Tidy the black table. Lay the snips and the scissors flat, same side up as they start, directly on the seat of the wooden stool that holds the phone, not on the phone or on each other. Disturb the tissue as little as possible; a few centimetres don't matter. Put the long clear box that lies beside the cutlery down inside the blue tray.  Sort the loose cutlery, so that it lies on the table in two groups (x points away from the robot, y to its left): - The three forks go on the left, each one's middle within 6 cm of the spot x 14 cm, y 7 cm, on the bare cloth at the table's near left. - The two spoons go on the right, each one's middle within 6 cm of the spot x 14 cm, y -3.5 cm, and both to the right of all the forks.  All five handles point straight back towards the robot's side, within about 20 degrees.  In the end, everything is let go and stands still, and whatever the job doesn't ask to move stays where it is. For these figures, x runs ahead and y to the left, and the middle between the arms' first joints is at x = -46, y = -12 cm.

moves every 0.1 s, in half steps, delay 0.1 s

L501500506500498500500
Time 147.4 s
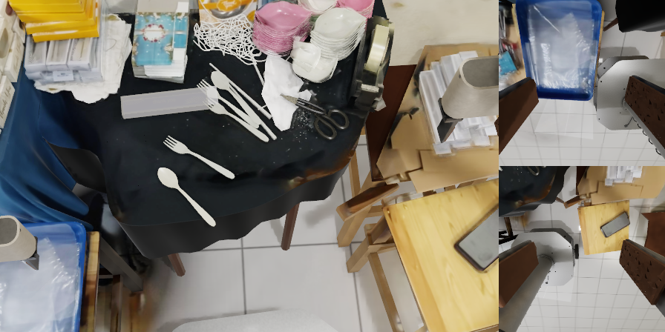C566 R590704356499600500599501512084 L399754314499600500599501511084

L509502521501492496500
L518504545501482494500
L525504566501474492500
L535506585501468490500
L543508601500460488500
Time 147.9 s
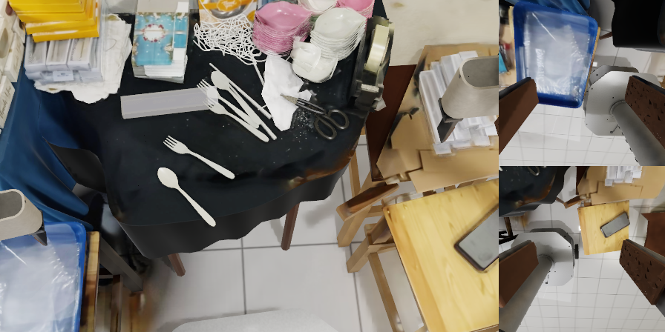C566 R590704356499600500599501512084 L402755326504600501596496527084

L551510614500456486500
L560512623500452486500
L567516628498448484500
L573518629498446482500
L578518628498444484500
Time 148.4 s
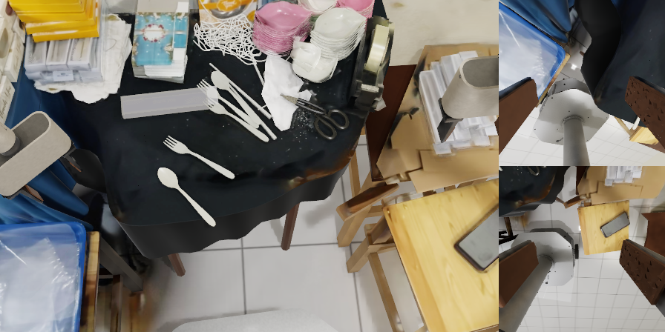C566 R590704356499600500599501512084 L416758359516599506573484567084

L580520624496444483500
L583520618496446481500
L582520608496448481500
L580520596494450483500
L575520585494454485500
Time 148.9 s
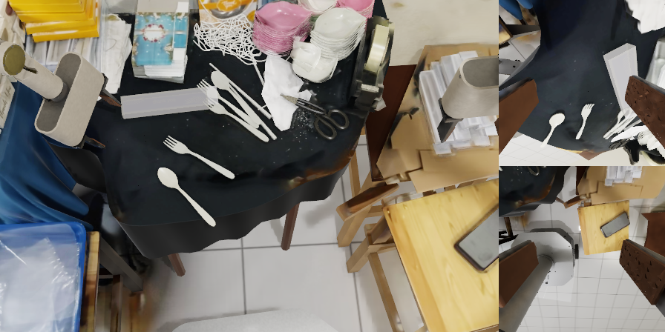C566 R590704356499600500599501512084 L434763391526595515525478594084

L569518572496458485500
L561514557498464488500
L549512543497472490500
L536510531497480492500
L524506517499488496500
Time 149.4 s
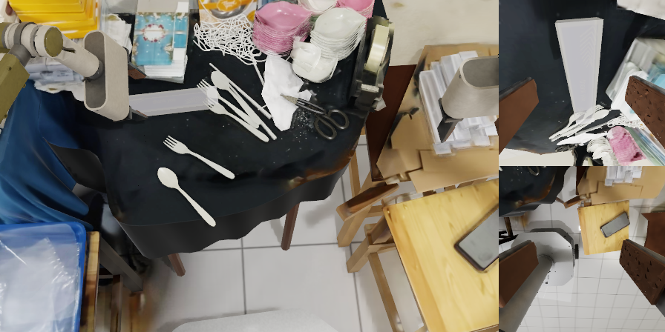C566 R590704356499600500599501512084 L448766408530593522490480597084

L514502504
L506500499
hold
L506500499
L506500499
L504500499
hold
L506508501497500504479
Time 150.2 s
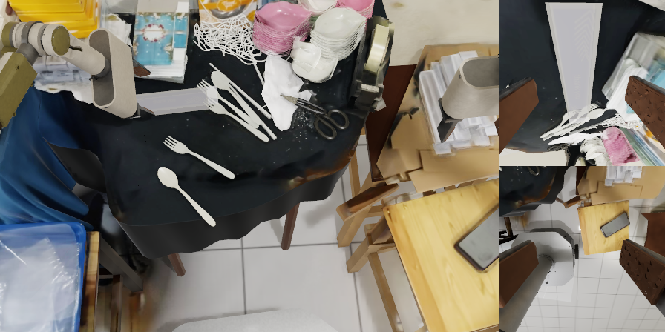C566 R590704356499600500599501512084 L450767409531592523486480597084

L508514499497498508479
L512516500499498510492
L510516499499500508500
L510514499499500508500
L506508499
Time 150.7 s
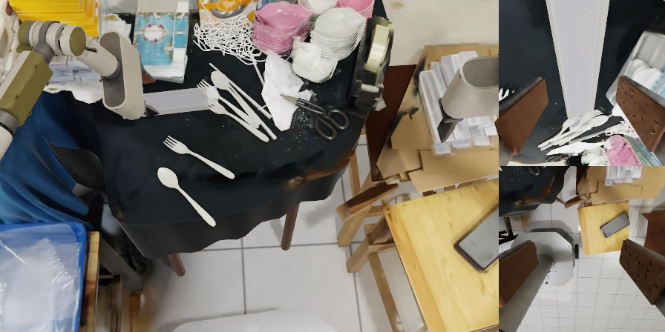C566 R590704356499600500599501512084 L452770409524595522486481597065

L506506501
L504510503
L504510501
L504510501
L502508502
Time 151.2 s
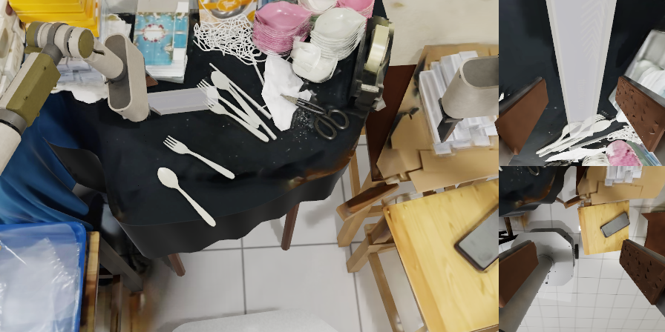C566 R590704356499600500599501512084 L453773409523595522486481597065

L504508503
L504508501
L502506500
L502506500
L502506500
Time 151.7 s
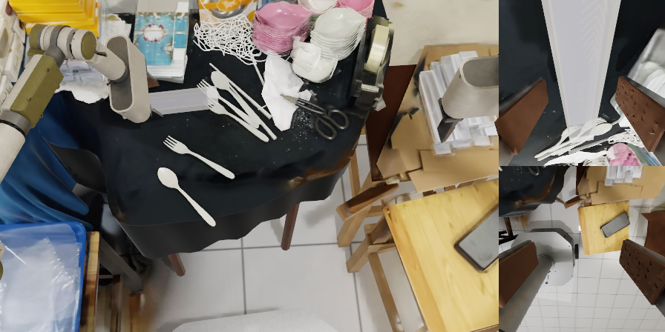C566 R590704356499600500599501512084 L453775410523595522486481597065

L502504500
L502504502
L502504502
L502504500
L504504501
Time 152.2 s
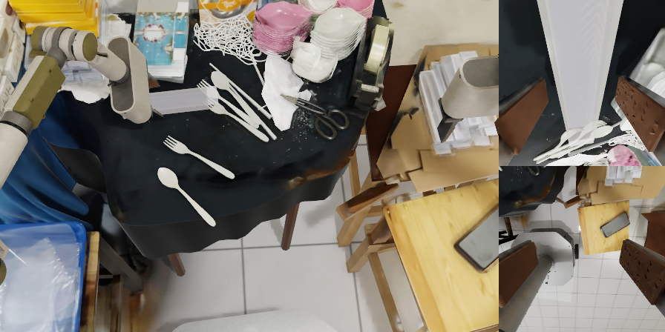C566 R590704356499600500599501512084 L453776410523595522486481597065

L502504500
L502504500
L502504502
L502504502
L502504500
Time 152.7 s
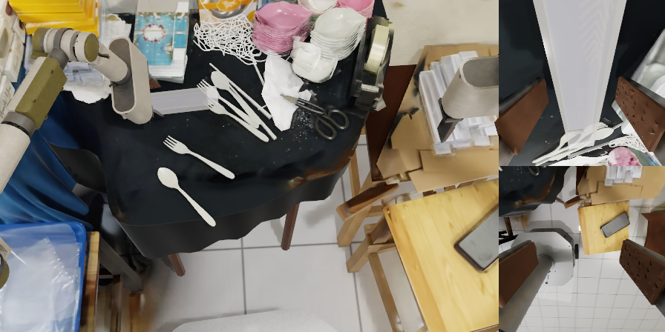C566 R590704356499600500599501512084 L454777410523595522486481597065

hold
hold
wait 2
L500500500500500500495
L500500500500500500495
L500500500500500500494
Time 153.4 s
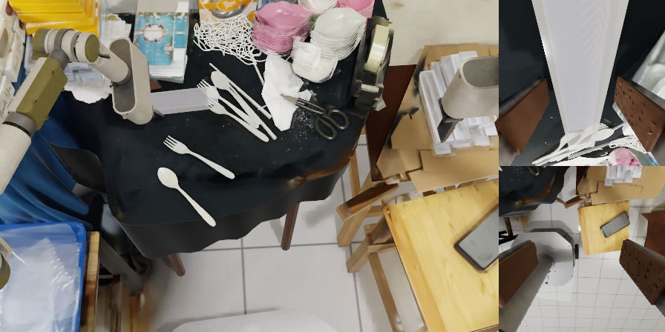C566 R590704356499600500599501512084 L454777410523595522486481597062

L500500500500500500494
L500500500500500500494
L500500500500500500494
L500500500500500500494
L500500500500500500494
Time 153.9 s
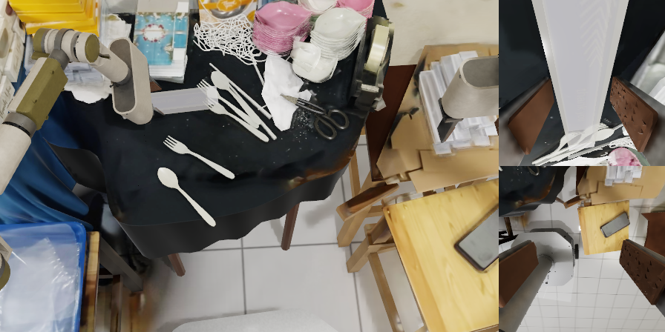C566 R590704356499600500599501512084 L454777410523595522486481597053

L500500500500500500494
L500500500500500500494
L500500500500500500494
L500500500500500500494
L500500500500500500495
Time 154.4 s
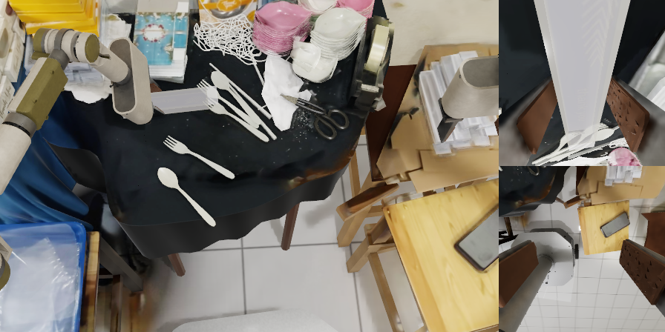C566 R590704356499600500599501512084 L454777410523595522486481597047

L500500500500500500507
L476464497
L450428493
L462402499
L488394500
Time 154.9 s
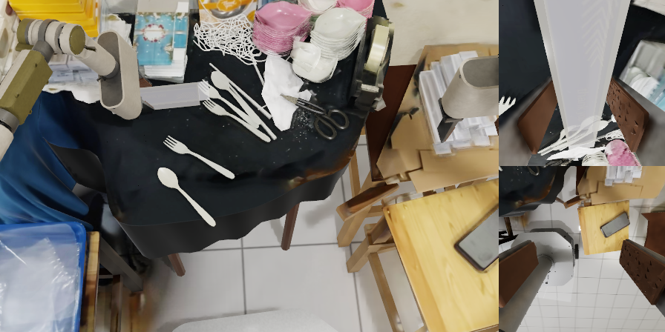C566 R590704356499600500599501512084 L449768409523595521487481597047

L500436502
L500482502
hold
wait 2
L497502495500502500500
L486506484500510502500
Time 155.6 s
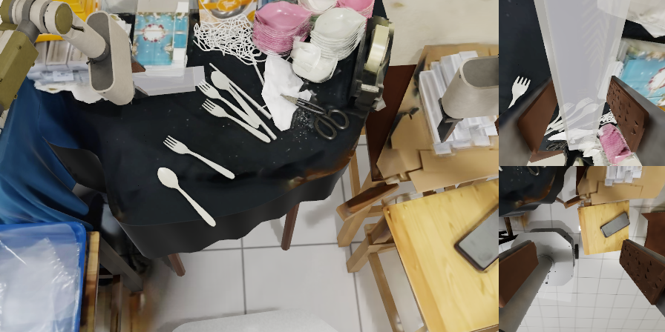C566 R590704356499600500599501512084 L448757409523595522487481597047

L475514464497522504500
L463520447497532506500
L451524429495538507500
L441528411495546507500
L435528398495552507500
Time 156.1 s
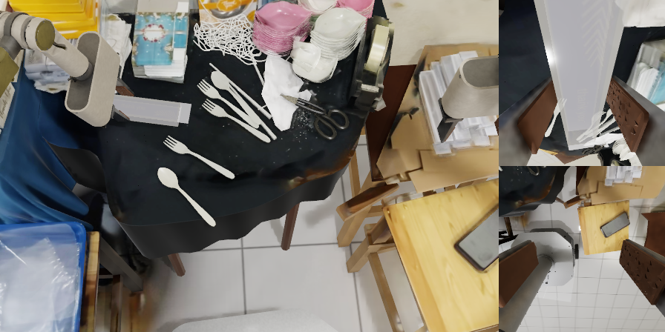C566 R590704356499600500599501512084 L440762395523597513516484597047

L431528384493554507500
L433526372493556505500
L432522362494558503500
L435518358494558501500
L441516357492556501500
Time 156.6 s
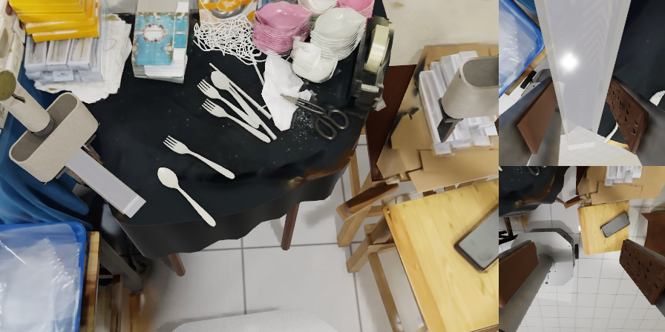C566 R590704356499600500599501512084 L423768362520598495565491575047

L446512361492554499500
L453506372494548497500
L461504386494540497500
L471502403494534497500
L479500429496524497500
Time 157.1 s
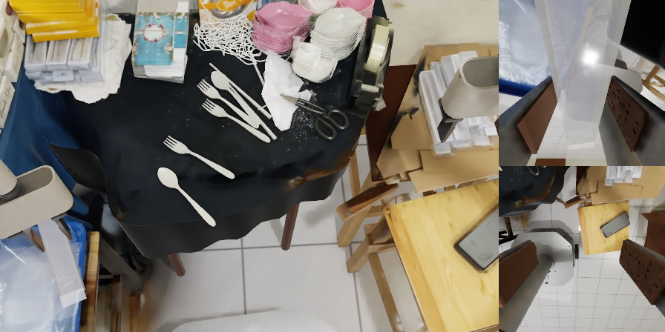C566 R590704356499600500599501512084 L411770328515597481592493539047

L487500460498514500500
L494500485
hold
hold
hold
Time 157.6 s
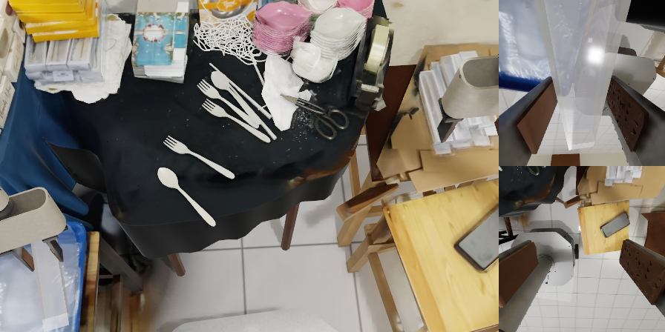C566 R590704356499600500599501512084 L409770321514596478595493530047

hold
L493528507500500498500
L468598516501498494500
L432678511499496496500
L403720487
L398710460497500504500
L423642455497502506500
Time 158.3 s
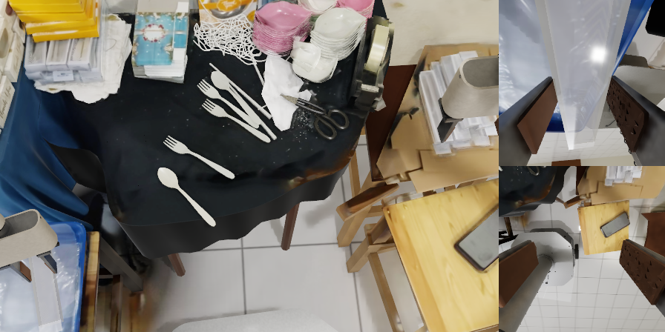C566 R590704356499600500599501512084 L394808322516596479595491530047

L467558473
L495510493
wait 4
L500502500
L500504500
L500506500
L500506500
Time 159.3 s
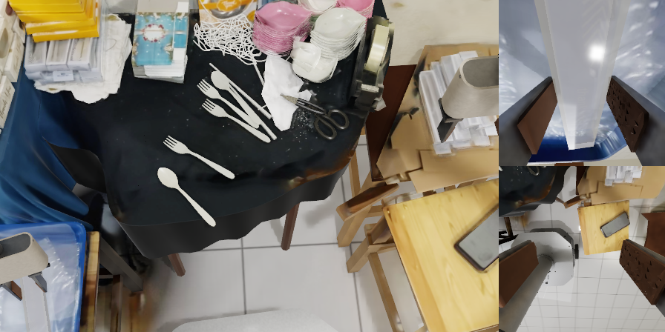C566 R590704356499600500599501512084 L386821317514596478595493530047

L500506500
L500504500
L500504500
L500506500
L500506500
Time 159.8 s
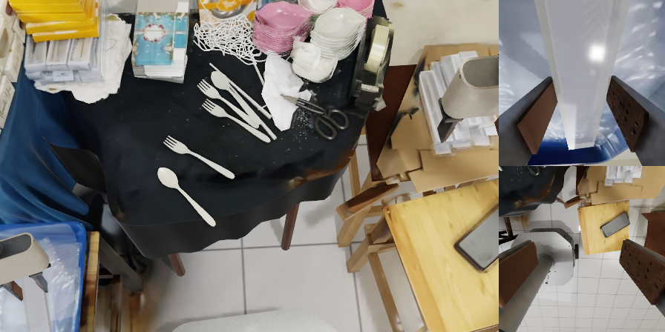C566 R590704356499600500599501512084 L386822317514596478595493530047

L500506500
L500506500
L500504500
L500504500
L500506500
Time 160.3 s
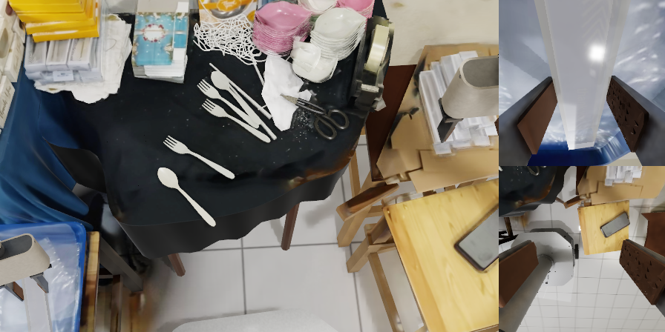C566 R590704356499600500599501512084 L387823317514596478595493530047

L500506500
L500506500
L500500500
L500500500
L500500500
hold
L500500500500500500517
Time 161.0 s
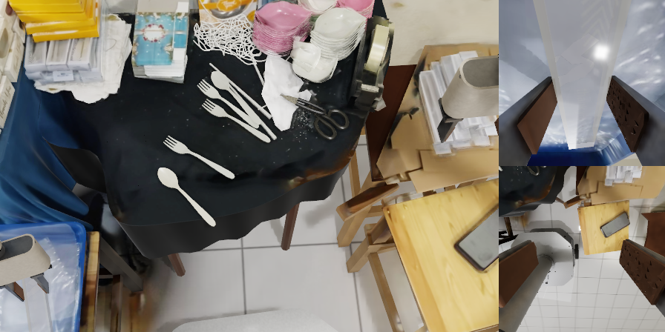C566 R590704356499600500599501512084 L386824317514596477595493530047

L500500500500500500517
L500500500500500500506
hold
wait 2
L500470500
L500440500
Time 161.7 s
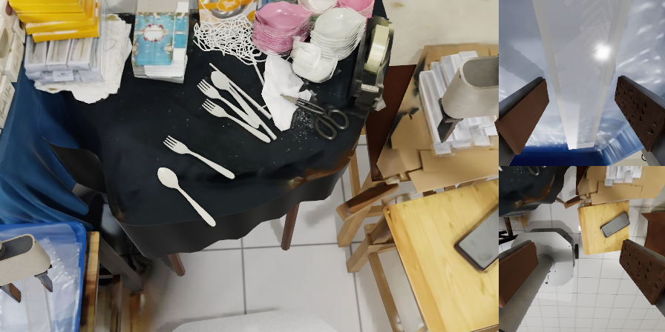C566 R590704356499600500599501512084 L387823317514596477595493530064

L518430533503486505500
L540432562507472509500
L551432571509468509500
L551434571509468509500
L551434571509470509500
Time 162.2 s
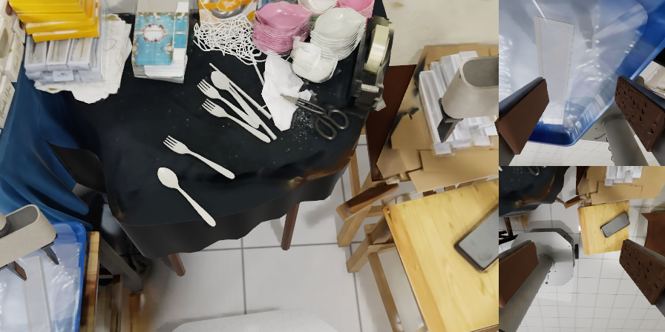C566 R590704356499600500599501512084 L394806329512598484587497549064

L553432574507470509500
L553432572507470509500
L551432571509470511500
L551432571509470511500
L553432574509470509500
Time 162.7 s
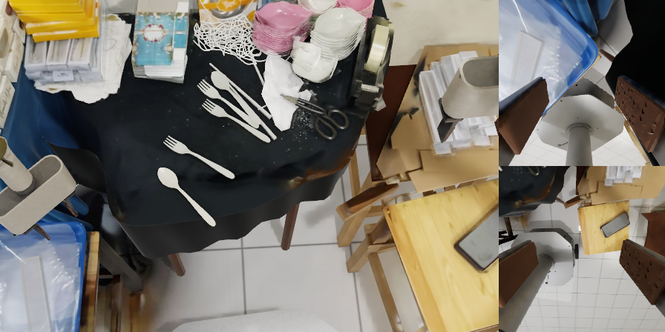C566 R590704356499600500599501512084 L407788347506600494568500573064

L553432572507468509500
L551432571507468509500
L531460542505484505500
L513488512
hold
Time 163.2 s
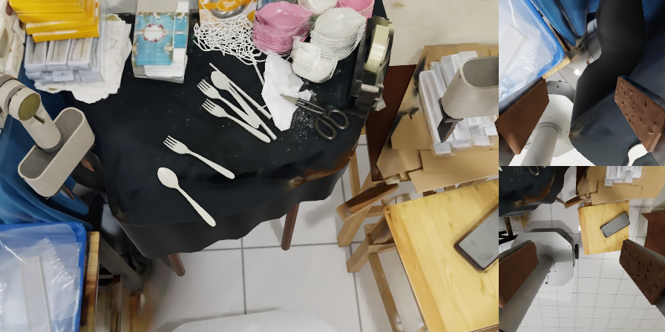C566 R590704356499600500599501512084 L418774362500600500550500587064

hold
L511502508
L541502528
L584502550
L623502561
L653502559
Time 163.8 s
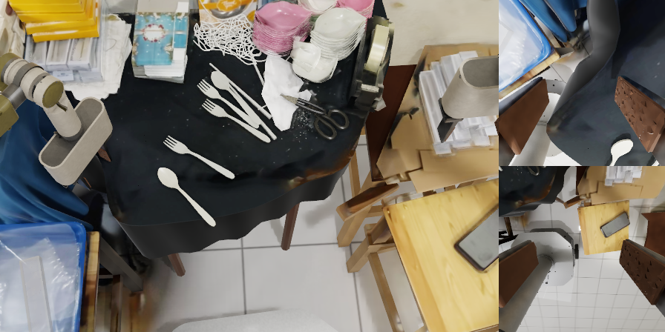C566 R590704356499600500599501512084 L429775370500600500549500587064

L671500549
L671500533
L657498517
L626498505
L579498499
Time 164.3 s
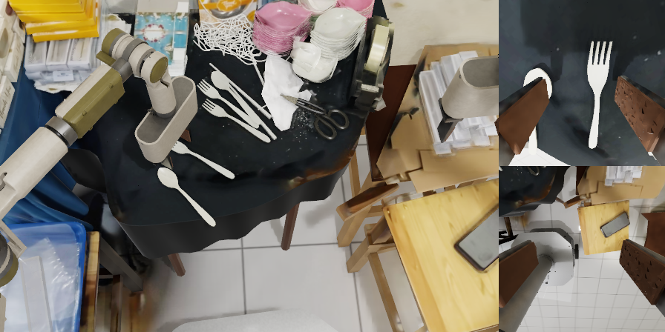C566 R590704356499600500599501512084 L469775380500600500549500587064

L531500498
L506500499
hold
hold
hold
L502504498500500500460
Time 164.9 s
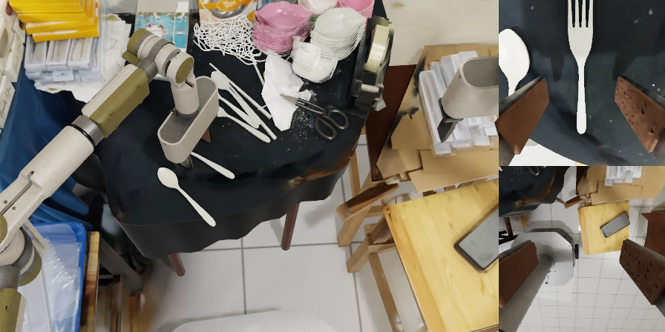C566 R590704356499600500599501512084 L476775379500600500550500587064

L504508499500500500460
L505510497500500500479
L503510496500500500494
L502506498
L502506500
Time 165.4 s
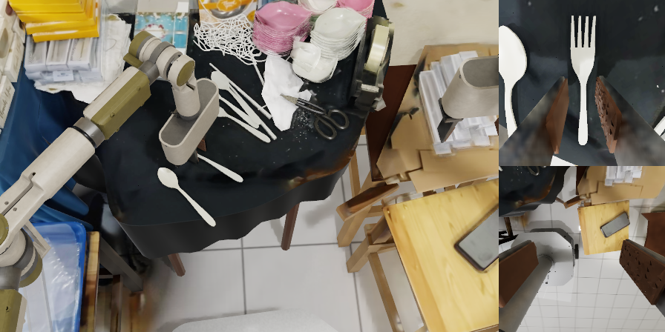C566 R590704356499600500599501512084 L477776379500600500550500587025

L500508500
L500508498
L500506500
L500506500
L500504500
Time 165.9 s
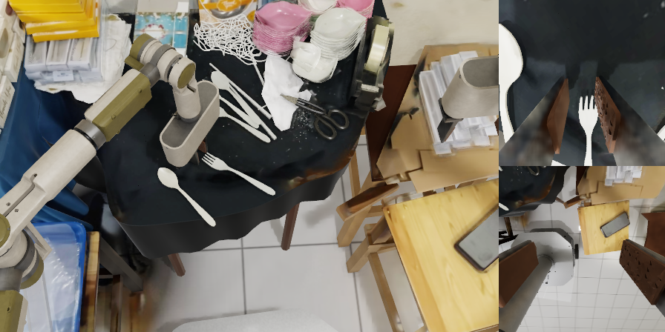C566 R590704356499600500599501512084 L477778379500600500550500587024

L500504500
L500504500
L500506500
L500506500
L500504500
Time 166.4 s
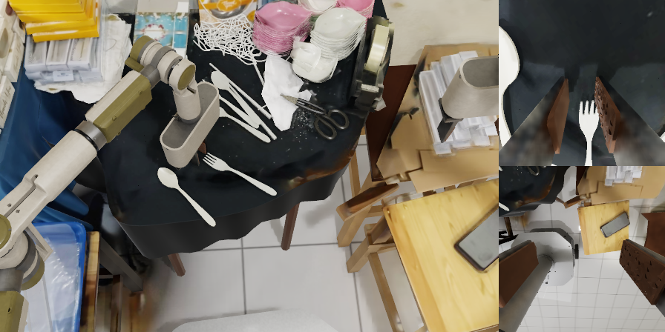C566 R590704356499600500599501512084 L477779379500600500549500587024

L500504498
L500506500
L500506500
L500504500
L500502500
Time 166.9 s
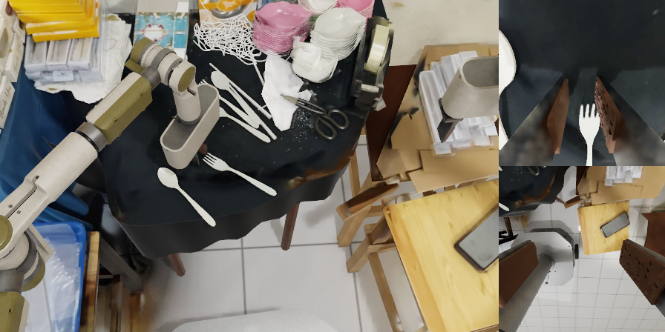C566 R590704356499600500599501512084 L477780379500600500549500587024

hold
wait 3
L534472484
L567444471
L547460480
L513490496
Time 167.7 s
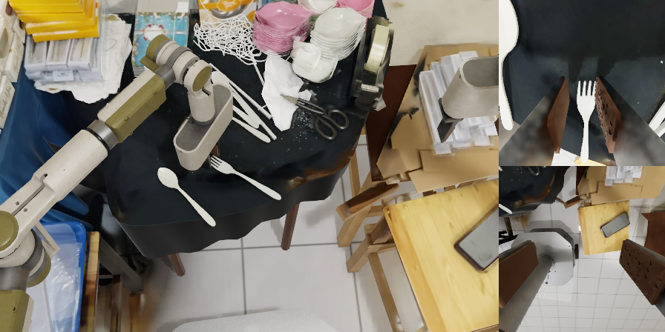C566 R590704356499600500599501512084 L485774376500600500550500587024

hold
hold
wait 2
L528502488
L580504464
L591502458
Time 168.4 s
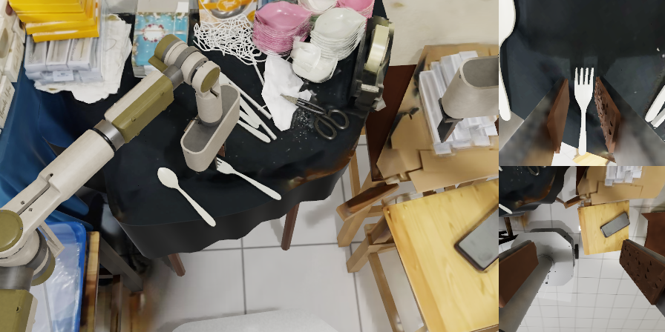C566 R590704356499600500599501512084 L489774374500600500549500587024

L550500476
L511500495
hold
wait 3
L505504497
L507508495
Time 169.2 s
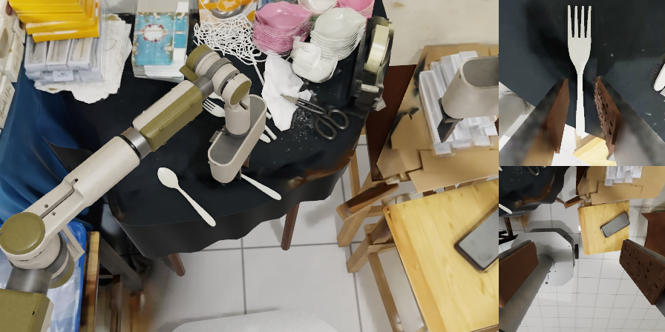C566 R590704356499600500599501512084 L499774369500600500550500587024

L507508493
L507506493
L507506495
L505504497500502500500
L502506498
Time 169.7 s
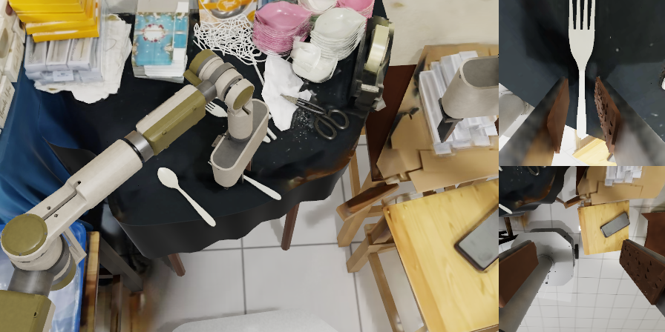C566 R590704356499600500599501512084 L500776368500600500550500587024

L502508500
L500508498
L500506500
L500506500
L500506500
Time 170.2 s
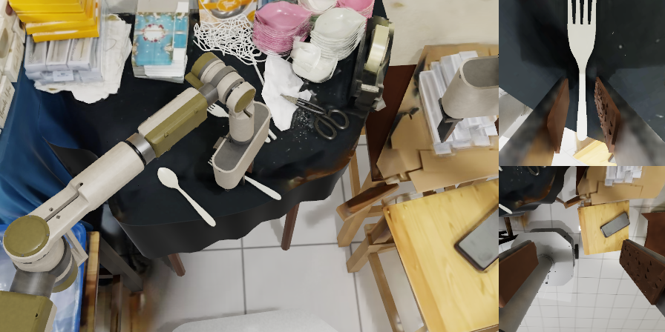C566 R590704356499600500599501512084 L500778368500600500550500587024

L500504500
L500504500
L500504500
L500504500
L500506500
